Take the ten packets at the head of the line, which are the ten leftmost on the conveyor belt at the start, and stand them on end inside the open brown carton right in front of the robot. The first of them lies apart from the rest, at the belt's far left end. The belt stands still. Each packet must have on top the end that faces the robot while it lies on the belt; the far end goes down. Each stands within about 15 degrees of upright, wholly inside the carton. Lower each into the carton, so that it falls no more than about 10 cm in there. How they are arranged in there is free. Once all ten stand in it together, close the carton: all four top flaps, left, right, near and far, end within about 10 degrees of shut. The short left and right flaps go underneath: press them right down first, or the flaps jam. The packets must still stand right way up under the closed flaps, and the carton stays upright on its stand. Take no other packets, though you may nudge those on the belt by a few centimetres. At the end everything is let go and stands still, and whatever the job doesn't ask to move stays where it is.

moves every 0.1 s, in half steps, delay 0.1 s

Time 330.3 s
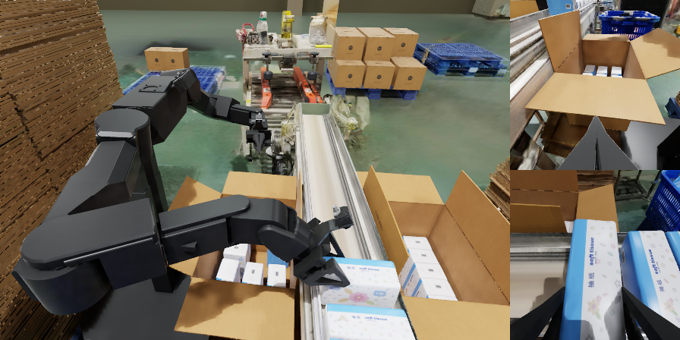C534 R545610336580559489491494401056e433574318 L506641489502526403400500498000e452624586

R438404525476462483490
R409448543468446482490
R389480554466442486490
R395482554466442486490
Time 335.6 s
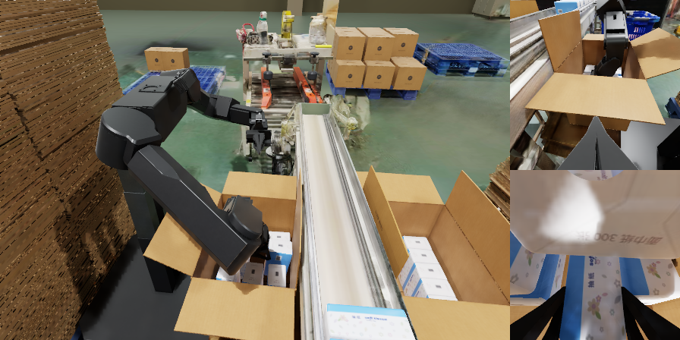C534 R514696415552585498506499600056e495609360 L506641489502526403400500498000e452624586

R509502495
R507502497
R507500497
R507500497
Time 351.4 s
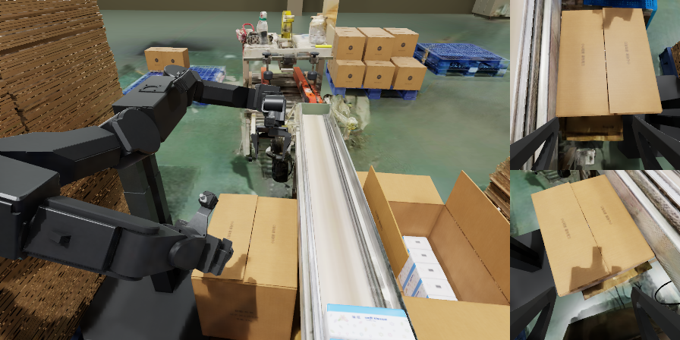C534 R481620357535572560587499451079e402547326 L513620444490577436401500515079e511600550

hold
hold
hold
hold
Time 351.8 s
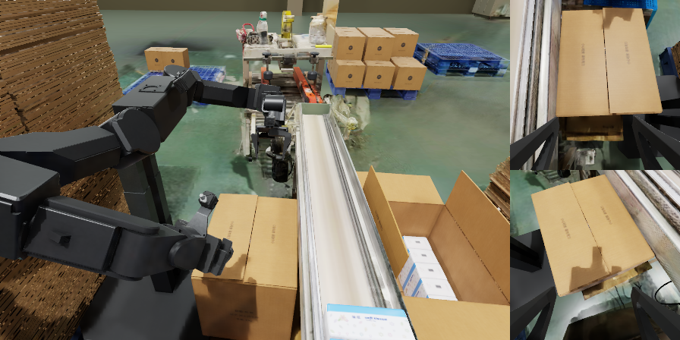C534 R481620357535572560587499451079e402547326 L513620444490577436401500515079e511600551

hold
hold
hold
hold
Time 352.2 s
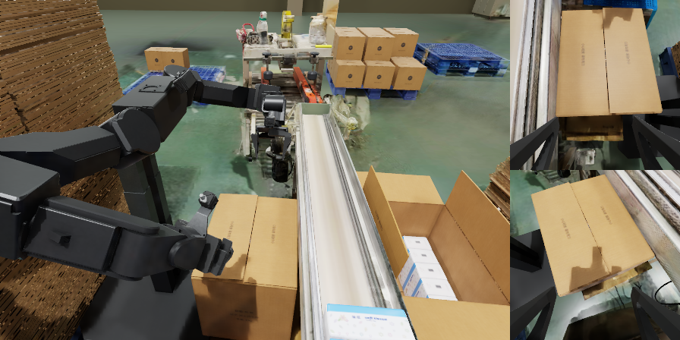C534 R481620357535572560587499451079e402547326 L513620444490577436401500515079e511600551

hold
hold
hold
hold
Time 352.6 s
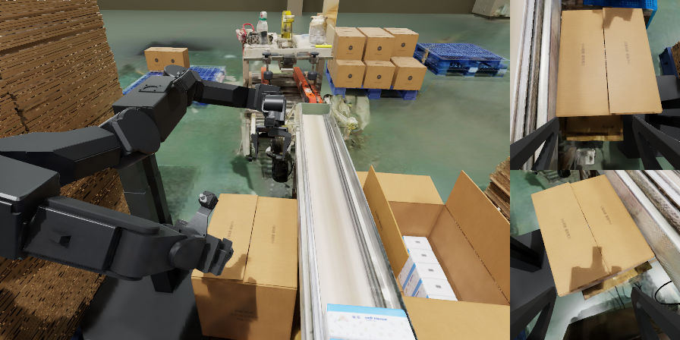C534 R481620357535572560587499451079e402547326 L513620444490577436401500515079e511600551

done
